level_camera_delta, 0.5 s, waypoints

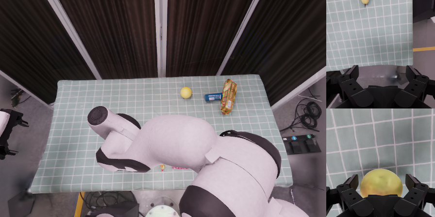R -206 848 207, 1 100 0, -7 0 -100, 85. L -481 581 150, -1 100 1, -9 1 -100, 85. Camera 889, 0 91 41, 100 0 0

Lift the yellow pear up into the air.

R498503503501500501442 L500500500
